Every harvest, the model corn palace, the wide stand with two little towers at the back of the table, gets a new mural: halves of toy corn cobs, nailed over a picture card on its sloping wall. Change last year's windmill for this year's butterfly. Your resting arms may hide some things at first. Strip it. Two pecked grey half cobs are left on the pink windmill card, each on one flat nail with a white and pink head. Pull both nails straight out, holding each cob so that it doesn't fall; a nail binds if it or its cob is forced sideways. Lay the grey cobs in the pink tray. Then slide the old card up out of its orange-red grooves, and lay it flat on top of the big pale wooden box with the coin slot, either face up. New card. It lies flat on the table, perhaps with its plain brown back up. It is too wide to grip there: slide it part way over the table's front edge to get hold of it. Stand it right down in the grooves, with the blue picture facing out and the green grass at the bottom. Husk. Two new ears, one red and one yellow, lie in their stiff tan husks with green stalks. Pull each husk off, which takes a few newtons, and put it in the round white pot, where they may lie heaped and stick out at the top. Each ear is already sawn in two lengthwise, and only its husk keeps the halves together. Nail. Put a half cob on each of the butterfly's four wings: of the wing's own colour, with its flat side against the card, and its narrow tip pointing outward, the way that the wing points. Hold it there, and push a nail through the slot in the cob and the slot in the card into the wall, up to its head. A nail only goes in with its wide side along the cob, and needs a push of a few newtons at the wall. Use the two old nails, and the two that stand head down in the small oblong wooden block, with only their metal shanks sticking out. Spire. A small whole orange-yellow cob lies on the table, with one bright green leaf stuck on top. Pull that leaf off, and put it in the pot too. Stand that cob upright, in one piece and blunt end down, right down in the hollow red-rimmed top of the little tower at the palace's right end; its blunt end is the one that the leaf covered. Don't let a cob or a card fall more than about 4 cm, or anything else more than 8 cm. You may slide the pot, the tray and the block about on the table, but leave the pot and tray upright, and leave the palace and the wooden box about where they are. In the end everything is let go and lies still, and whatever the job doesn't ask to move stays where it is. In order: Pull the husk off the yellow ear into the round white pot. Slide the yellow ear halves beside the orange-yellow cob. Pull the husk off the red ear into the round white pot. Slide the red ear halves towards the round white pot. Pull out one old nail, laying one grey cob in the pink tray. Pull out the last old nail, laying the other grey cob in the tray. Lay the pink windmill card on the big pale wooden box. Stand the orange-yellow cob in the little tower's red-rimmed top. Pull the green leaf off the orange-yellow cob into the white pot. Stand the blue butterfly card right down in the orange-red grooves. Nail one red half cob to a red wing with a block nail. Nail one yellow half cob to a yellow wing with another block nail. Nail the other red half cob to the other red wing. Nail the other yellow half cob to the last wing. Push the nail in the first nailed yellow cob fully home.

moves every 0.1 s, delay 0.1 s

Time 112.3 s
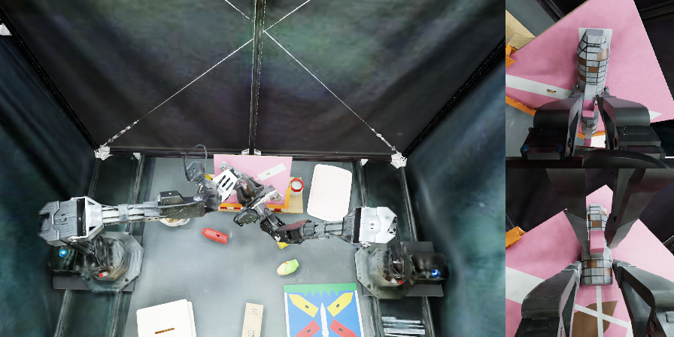C563 R493760377439486578558425532032 L490756372538564567443573462012

L500497502
L500497501
L500497501
L500497502
R499502499 L500497501
L500497501
L500497501
R501499500 L500494499
R503497500 L500492498500500499490
R502497500 L502492496
R502498499 L503492495499501498490
R503498500 L503492494
R503499499 L505492491499502498490
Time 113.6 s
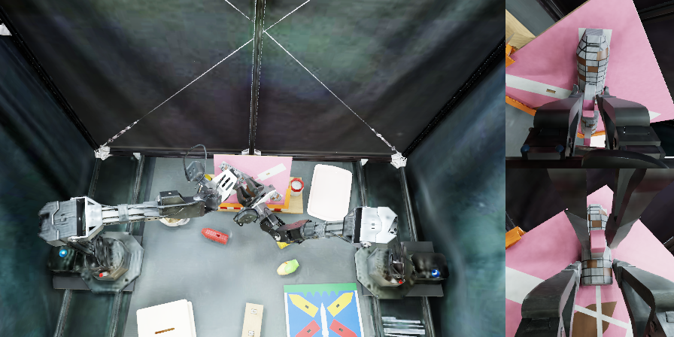C563 R493760377439486578558425532032 L490756372538565566444573461012

R502499499 L504493491
R502498500 L505492490
R503499499 L505492489
R502498500 L505492487
R503498500 L504491488500502498490
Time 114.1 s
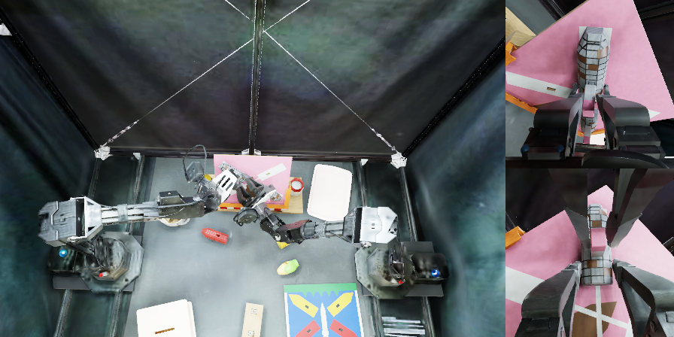C563 R493760377439486578558425532032 L490755371538565566444573461012

R503499500 L504492488
R502499499 L504493490
R503499500 L504493490
R503499500 L503493491
R503500500 L503492492
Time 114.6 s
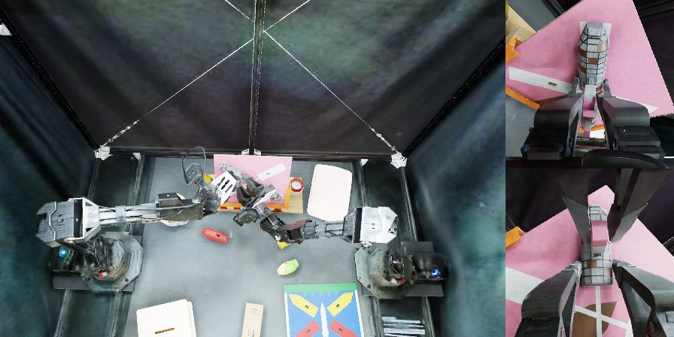C563 R493760377439486578558425532032 L490754369538565566444573461012

R503499500 L502492492
R503498500 L503492492501501499490
R503499500 L502492490
R503499500 L502491490
R503498500 L502490490
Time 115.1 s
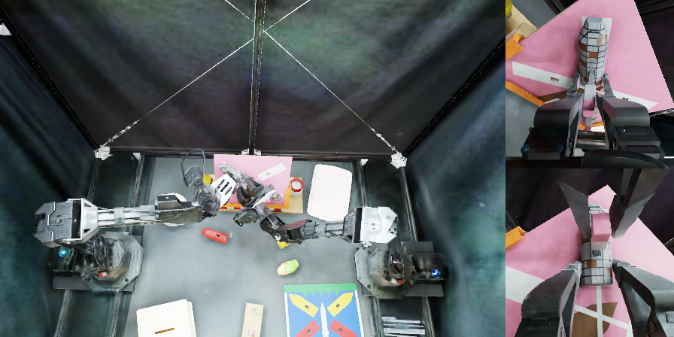C563 R493760377438487578557425533032 L490753367538565566444573461011

R503499500 L502491490
R503499500 L502489490
R502498499 L501489490
R502498500 L501490493500500499490
R502498500 L501492494
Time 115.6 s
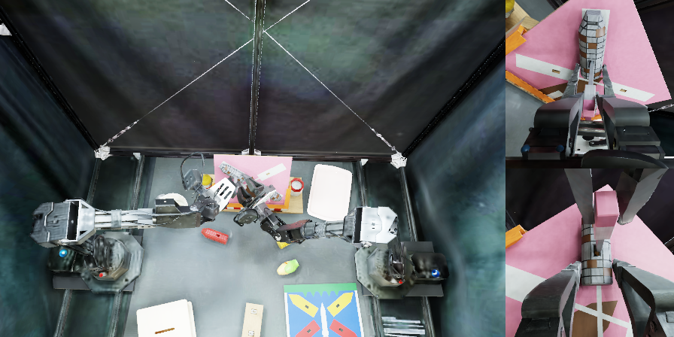C563 R493760377438487577557425533032 L489751363539565566444573461011

R502498500 L502493492
R502498500 L503493490500500500490
R501497500 L503494490
R502497501 L503496492
R501497501 L503496496
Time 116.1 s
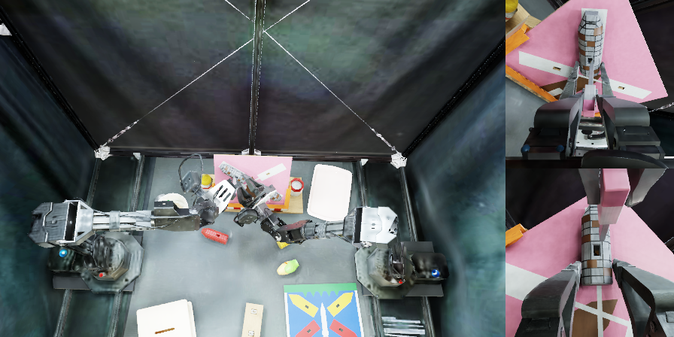C563 R493760377438487578557425533032 L489749361537564567444573461011

L503497497
R500497500 L502497497
R500497500 L503497497
R500497500 L503498497
R500498501 L503498497
R500497501 L503498497
R500497500 L503498497
R500497500 L503498497
R499498499 L503498497
R499497499 L503498497
L503498497
L503498497
R500498500 L502498498
L502498498
R500498500 L502499498
R500498500 L502499498
L502499498
L502499498
L502499498
L502498498
L502499498
L502499498
L502499498
L502499498
R502496485 L496489489
R506492472 L491480480
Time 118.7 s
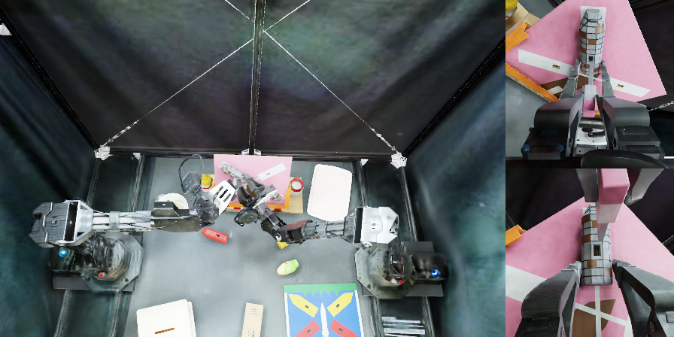C563 R494760377439487578558425532032 L489748360538564567444573461011

R509483460501500501490 L482482465500501502490
R511478455501501502490 L475489458500502505490
R525467460498506504490 L472508448504506514490
R539462467494511505490 L471525442509510523490
R555468481486516506490 L485534448515513530490
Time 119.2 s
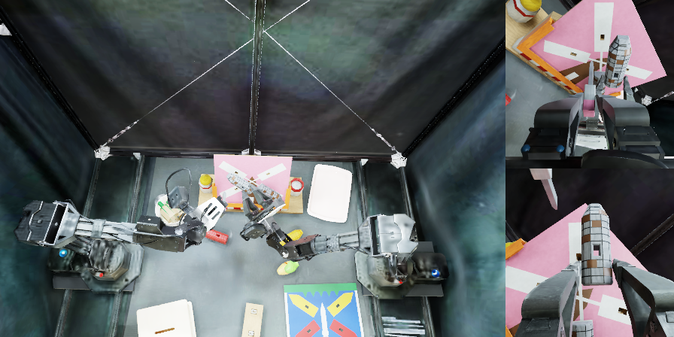C563 R501749363444485581563428530032 L481743343535566567437569465011

R566481492480519506490 L497538456520515533490
R571503504474521505490 L515543467522515533490
R572518510471522504490 L527542474522515531490
R569534513469522505490 L538547482520514529490
R565544514468521506490 L543552489518513527490
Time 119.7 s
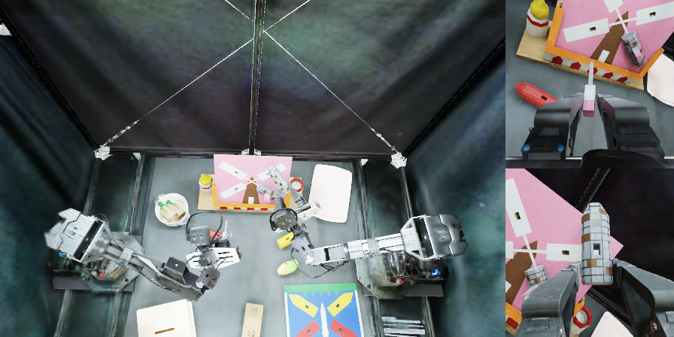C563 R531744361472511595580447529032 L485760325522559578407536499011

R560552517469523510490 L544557499514510523490
R555556518470524512490 L543558507511508520490
R549560521474526514490 L538556518507505515490
R545562523478527516490 L533553524504503511490
R540565528483527515490 L520547519502501506490
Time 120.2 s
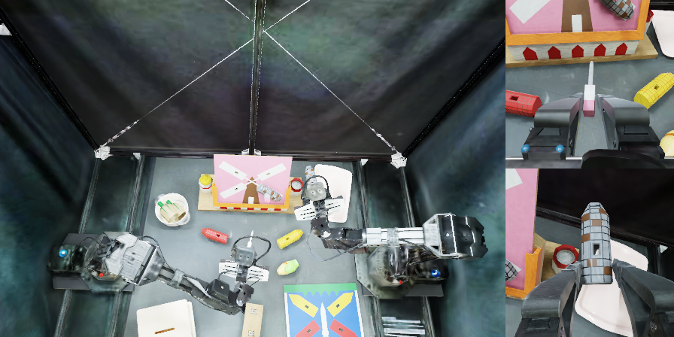C563 R557764369500549587597478512032 L504784325517551584402505517011

R536567532487526513490 L511542512501500503490
R530565531491520508490 L504539506
R525561528494515505490 L501539503
R516553518497507501490 L500525503
R509547509498502498490 L500510502
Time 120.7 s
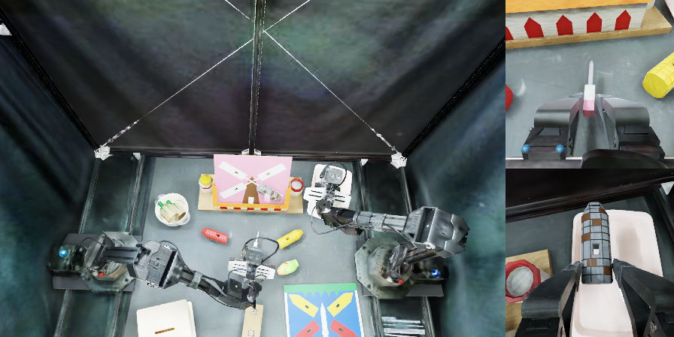C563 R571788383517563576597501478032 L508803329515551585402500518011

R503544502498499497490 L500501502
R501543500498498496490 L499500503
R502530499498498496490 L499500503
R503518498498498496490 L499500503
R503511497498498496490 L499500503
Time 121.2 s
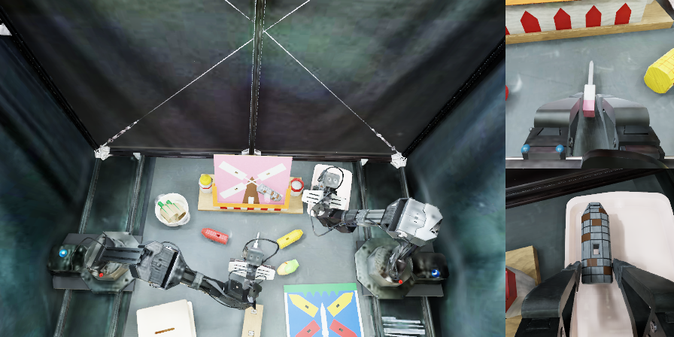C563 R571801385517563576597502476032 L509804329516551585402500518011

R504510498498499496490 L499500503
R504510498498499496490 L499500503
R503509498498499496490 L498501503
R504509497498499496490 L498500503
R504509497498499496490 L498501503
R504509497498499496490 L499500503
R505509498498499496490 L498501503
R504509498498499497490 L499500503
R504509497498499497490 L498500503
R504509497498499496490 L498500503
R504509497498499496490 L498500503
R504509498498499496490 L499500503
R504512498498499496490 L498505503
R504513498499499497490 L498510503501499501490
R504513497498499497490 L498509503
R505515497498499496490 L498509504
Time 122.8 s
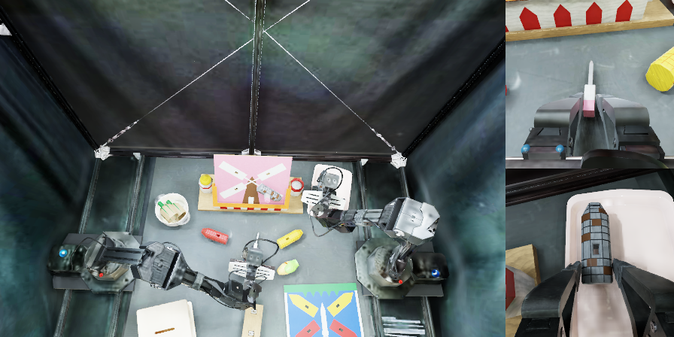C563 R571802385517563576597502476032 L508806329515551585402500518011

R506516497498499495490 L499507503
R505516497498498495490 L499507504
R505516496498498495490 L498507503
R506517496497499495490 L497507503
R507517496497499495490 L497506504
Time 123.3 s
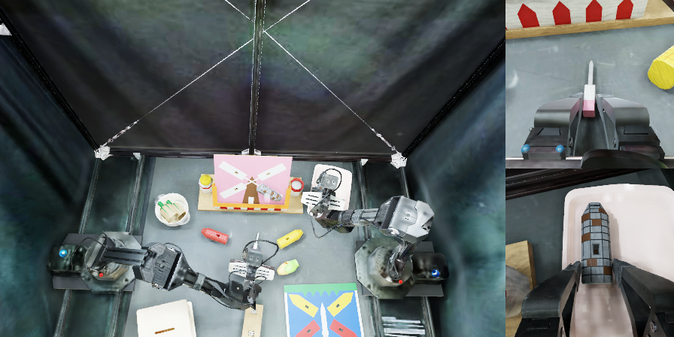C563 R571805385517563576597501477032 L509807329516549585402500518011

R506515496497499496490 L496506503
R505511497498499496490 L497506503
R505510497498499496490 L497506503
R505509497498499496490 L496506503
R505509497498499496490 L497506503
R505509498498499497490 L497506503
R505509498499499496490 L497506503
R505509497498499496490 L497506503
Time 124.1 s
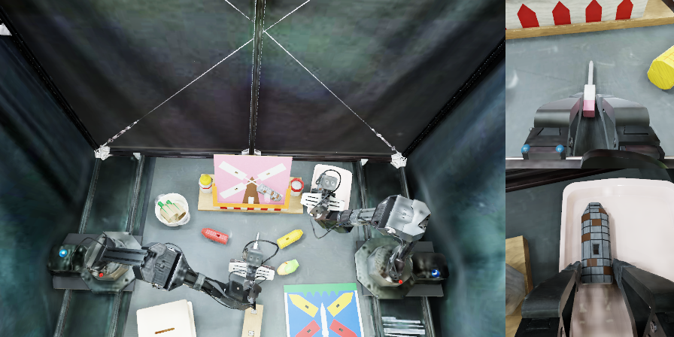C563 R571807385518564575597500477032 L509807329516549586402500518011

R506509497498500496490 L497506503
R506509497498499496490 L497506503
R505508497498499496490 L497506503
R505508497498499496490 L497506503
R505509497498499496490 L497506503
R505508497498499497519 L497506503499499502527
R506509497498499496519 L497505503499499501527
R504508497498499496516 L497504503500499501520
R504508497498499496500 L496504503500499501505
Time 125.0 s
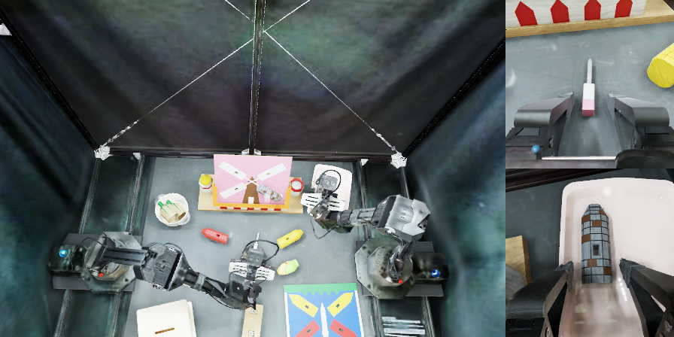C563 R571807385518564575597500477048 L509808329516550585402500519034

R505508497498499497500 L496503503
R506508497498499496500 L496503503
R505508497498499496500 L495504503
R505508497499499496500 L495503503
R505508498499499497500 L495503503
R505508498498499497500 L496504502
R505508497498499496500 L495504503
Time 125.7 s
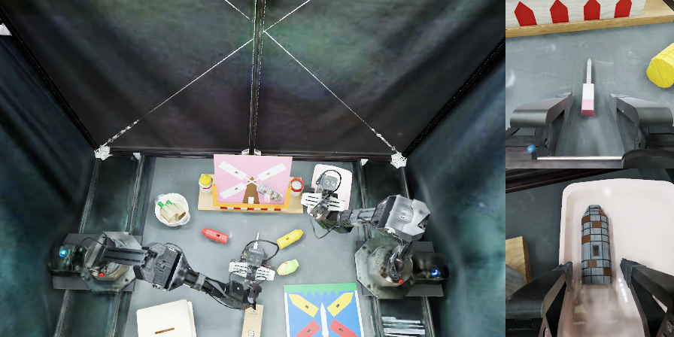C563 R571807385517563576597500477049 L509808329516550585402500519037

R505508497498500496500 L495504503
R505508497498500496500 L495503503
R506509497498500496500 L496503503
R505509497498499496500 L495504503
R505508497498499496500 L495503503
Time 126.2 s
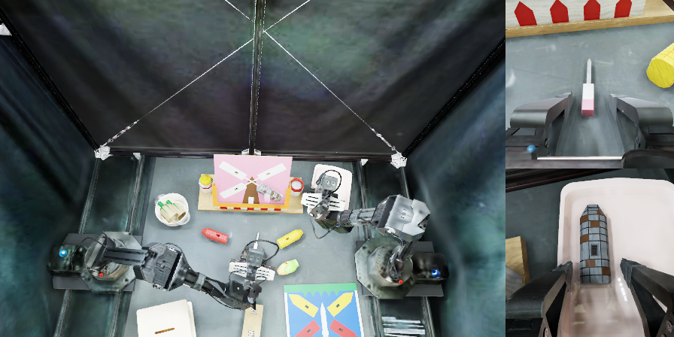C563 R572807385518563575597500477049 L509808329516550585402500519037

R503493495498499497500 L495489499
R502478492499499497500 L494475495
R498465488501496495500 L496458493498498498500
R493460485502493492500 L498444493497498494500
R487465481508485484500 L499435499491494483500
R481470479513478477500 L499429508486490474500
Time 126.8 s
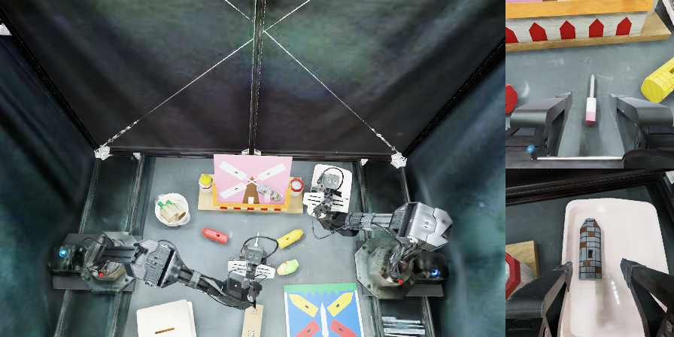C563 R571794381518560578598494482049 L508796328515552584401505515037

R474477479517474473500 L497433519483487468500
R472481479520472471500 L494440528482485467500
R468484478523472473500 L492448532481485467500
R464486476524471474500 L492453532481486467500
R458487471525469477500 L494460534482486468500
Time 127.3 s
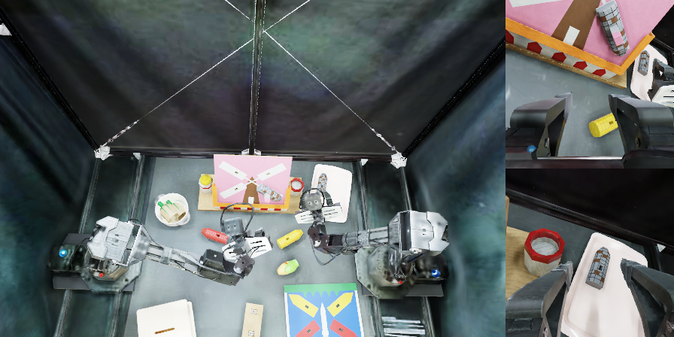C563 R559781373502530595591461511049 L507770337528562573416553487037

R455488467526469480500 L496466537484487469500
R451491460526467483500 L502486536489491479500
R450493455526466485500 L507502534494496488500
R450499456524467488500 L510515528498499496500
R451504460522468491500 L512522526
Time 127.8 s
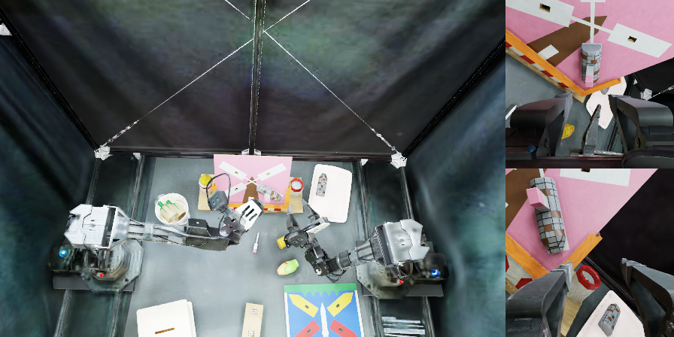C563 R538773358459497591570434528049 L508760353540563566443574464037

R464509486514479494500 L508518515
R476513511507489496500 L504508507
R485514530502497497500 L502500502
R488513535 L502499500
R491512521
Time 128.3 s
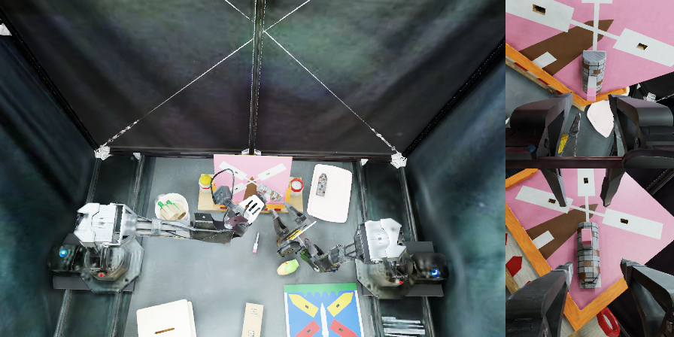C563 R525774359439485578559426532049 L510766358540563566443574464037

R495510508 L502499500
R497509499 L502499501
R498509499 L502499500
R499508500
R499509499
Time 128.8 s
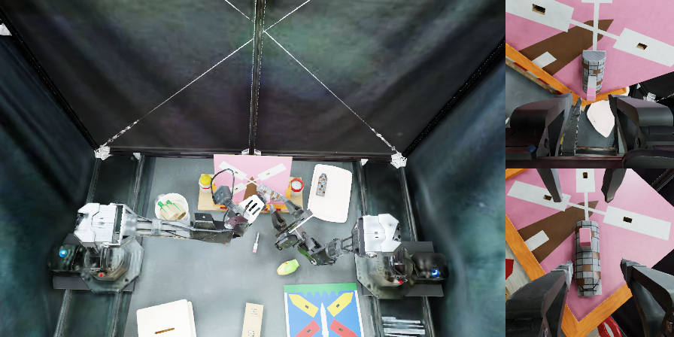C563 R524774363439485578559426532049 L511766358540563566443574464037

R499509499
R499509499
R499509499
R499509499
R499508499
R499508499
R499509499
R499508499
R499508499
R499509499
R499509499
R499509499
R499509499
R497510503500500499500 L503505505
R496508508 L507509510
R498505507 L506509508
R499504509 L505509508
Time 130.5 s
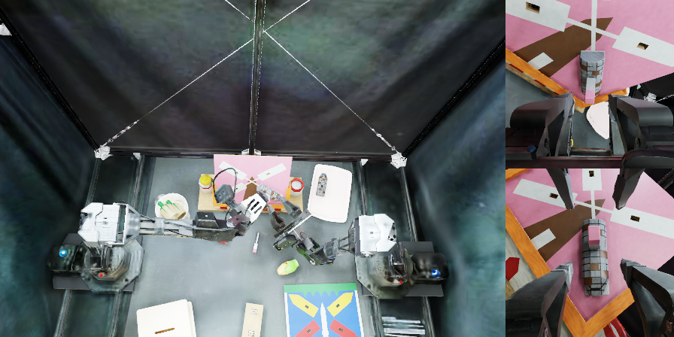C563 R523777364438485577559426533049 L512767360540563567442574465037

R498506508 L506508506
R497505508 L506508506
R499505506 L504505505
R498504504 L503504504
R499505505 L503504504
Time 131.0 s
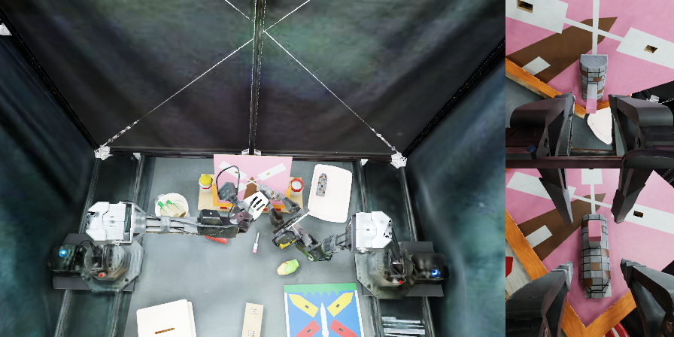C563 R522778367439485578559426532049 L514771363540563567442573465037

R498504505 L504505504499500499500
R499505506499500499500 L504505505
R499506506 L504505505
R499504505 L503503503
R500502503 L502501501
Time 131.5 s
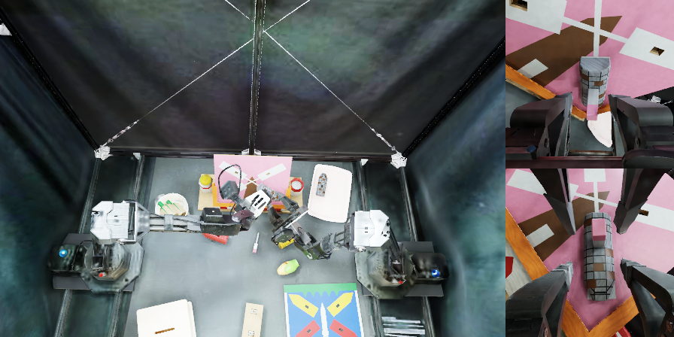C563 R521779368438486577559426533049 L515773365540563566442573465037

R500503501
R500502500
R500502501
R500502500
R500502500
R500502501
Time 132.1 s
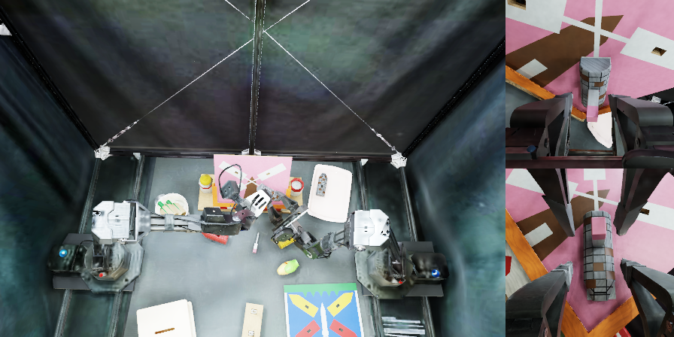C563 R521779369438486577559426533049 L515773365540563566442574465037

R500502500
R500502500
R500502500
R500502500
R500502501
R500502500
R500499501
R501495501501500499500
R501496502
R501495501
R502497501
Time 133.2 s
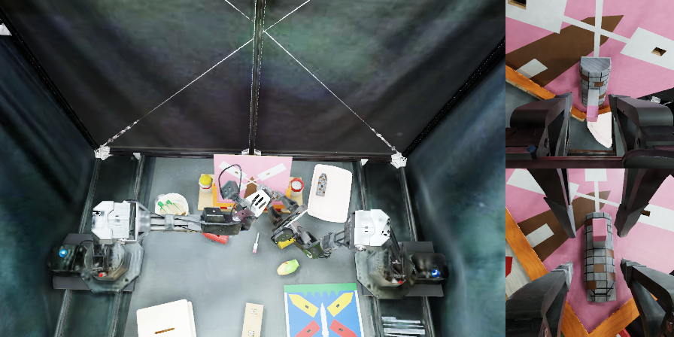C563 R521779368438486577558426533049 L516773365540563566442574464037

R502497501
R502497501
R502497501
R502497500
R501496501
R502497501
R502497501
R502497501
R501497500
R502497501
R502498501
R502499501
hold
hold
R502499500
R502499500
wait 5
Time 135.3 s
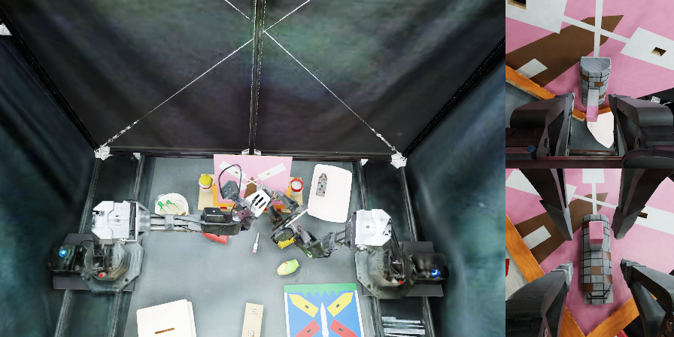C563 R521778369438486577558425533049 L516773365540563566442574464037

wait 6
R500500500500501500460 L500500500499500499462
R500500501500501501460 L499500500499500500462
R499499500500500501464 L499500500499500500477
R500500500500500501469 L498501500500499500489
R500500500500500500469 L498501499500499500489
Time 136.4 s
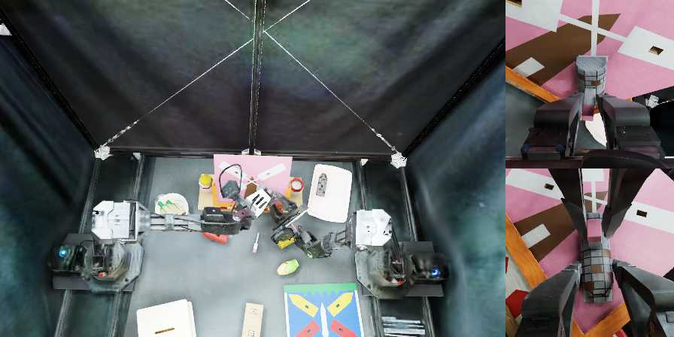C563 R521778369438486578558425532032 L516773365541563566443574465012

R499500500500500501469 L498501500500500501489
L498502500
L498501500
L498501500
L497502501
L498501500
L497502500
L498501500
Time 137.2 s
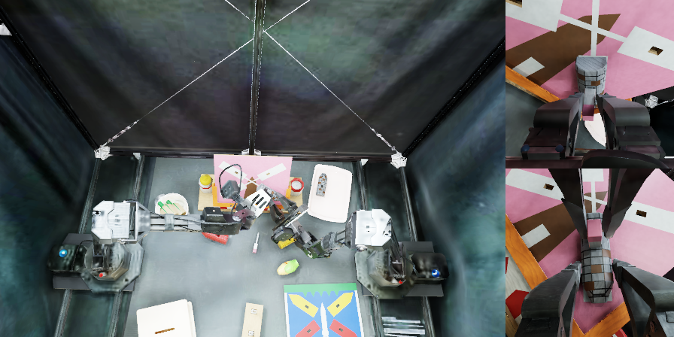C563 R521778369438486578558425532032 L516773365541563566443574465012

L498501500
L497502500
L498501500
L497502500
L498502500
L498502500
L498501500
R499498499 L498499498499500500490
R499496500 L498496496
R499496500 L499495494
R499496500 L500495492499501499490
R499496500 L502495489
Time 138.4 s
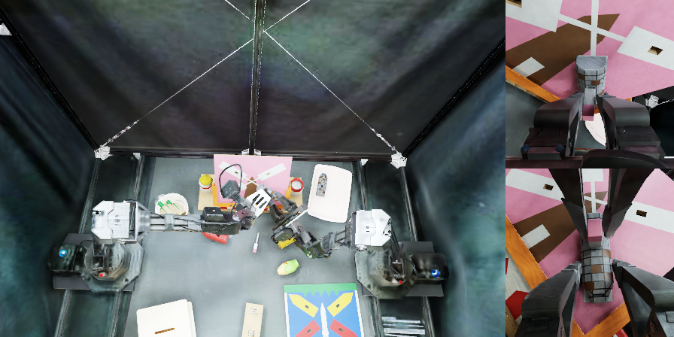C563 R521778369439486578559426532032 L516773365541563566443574465012

R499496500 L503496485498502499490
R500496500 L503495485499503499490
R499496500 L503496484499503499490
R499497500 L503495484
R500496500 L502494484
R500496500 L502494484
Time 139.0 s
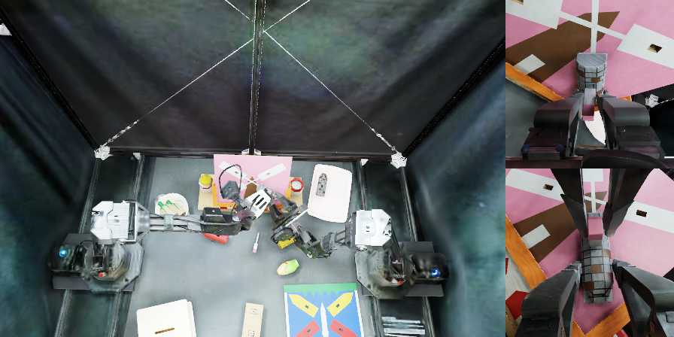C563 R521778369439486578559426532032 L516772364541563565443574464012

R500496500 L502494484
R500497500 L501495486
R500497500 L501495486
R500497500 L501494487500501500490
R499497500 L500495488
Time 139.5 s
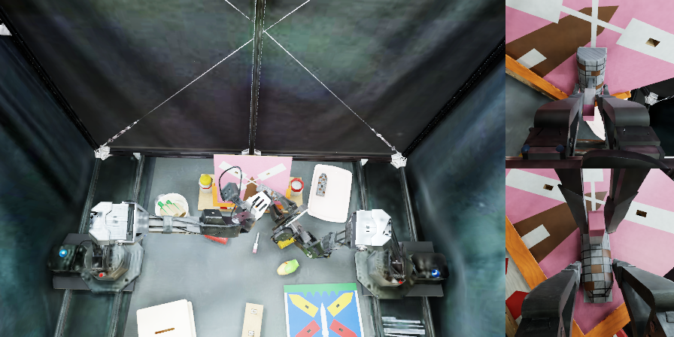C563 R521778369439486578558426532032 L516771362541564565443574464011

R499497500 L500494489
R500497500 L500494490
R499496500 L500493489
R500496500 L500492489
R500497500 L500492488
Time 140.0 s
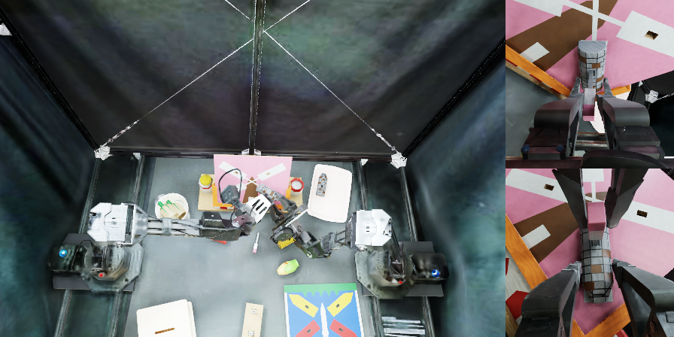C563 R521778369439486578558426533032 L516770359541564565443574464011

R500496500 L499492488
R499496500 L499492488500500500490
R500497500 L499491489
R500496500 L500492490
R500497500 L500491492
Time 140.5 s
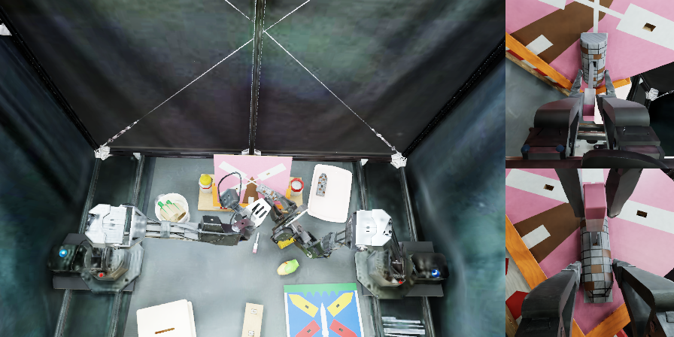C563 R521778369439486578558426533032 L516769356541564565442573464011

R500497500 L500491492
R500497500 L499489491
R500497500 L500490492
R500497500 L501491494
R500497500 L501493496
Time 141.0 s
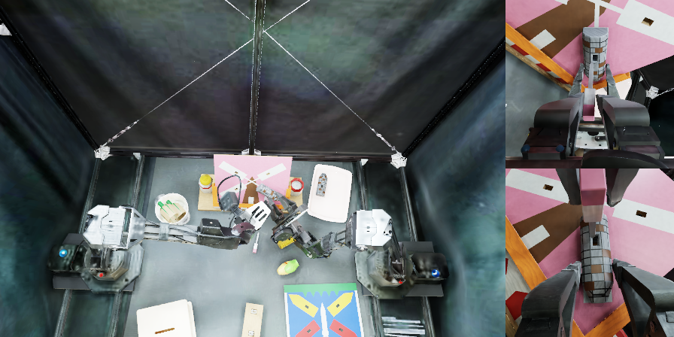C563 R521778369439486578558426533032 L515768353540564565442573464011

R500496500 L500494498
R500498500 L500494498
L500494498
L500494498
L501494498
L500494498
L500494498
L500494498
L500494498
L500494497
L500494498
L500494497
L500494498
L500495498
L500494498
L500494498
L500496498
